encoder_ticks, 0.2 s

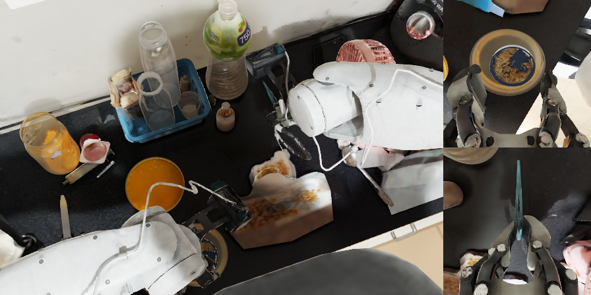R joints 26 -45 -39 -100 30 38 34, 493 -222 36, 37 4 -93, 13 -99 0, 7. L joints -3 -61 11 -117 7 16 -68, 287 21 42, 4 -18 -98, -95 -31 2, 75. Camera 178 15 896, 31 -11 -94, -34 -94 0
2340,1530,1608,914,2388,2476,2436,7,2015,1357,2170,712,2126,2230,1280,75

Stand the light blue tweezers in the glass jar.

2343,1578,1606,841,2357,2492,2365,2,1974,1364,2132,728,2078,2188,1237,75
